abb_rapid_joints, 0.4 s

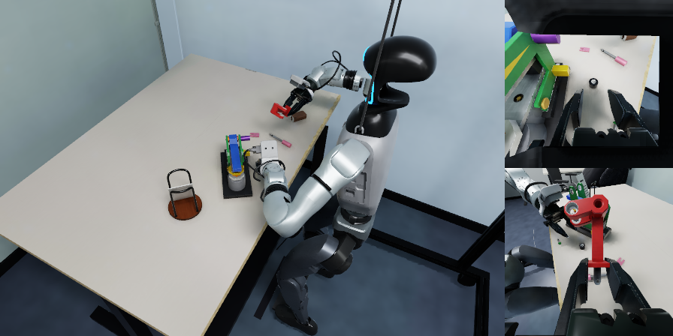R joints -24 -75 17 5 49 9 65, 286 -156 134, 27 85 -46, 95 -31 0, 24. L joints -36 57 -57 -25 -53 19 5, 262 17 56, 50 -72 -48, -82 -58 2, 39. Camera -94 711 843, 35 -59 -73, -86 -52 1
T_ROB_R: MoveAbsJ [-24.2,-75.2,16.7,5.1,48.6,8.9,65.4], vmax, fine, tool0;
T_ROB_R: g_MoveTo 23.9;
T_ROB_L: MoveAbsJ [-35.6,56.6,-56.6,-25.2,-52.7,19.4,4.9], vmax, fine, tool0;
T_ROB_L: g_MoveTo 38.8;

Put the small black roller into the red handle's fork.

T_ROB_R: MoveAbsJ [-29.8,-69.1,16.1,5.4,52.9,11.2,64.0], vmax, fine, tool0;
T_ROB_R: g_MoveTo 0.0;
T_ROB_L: MoveAbsJ [-37.2,51.0,-58.8,-19.4,-49.7,19.5,4.4], vmax, fine, tool0;
T_ROB_L: g_MoveTo 39.9;
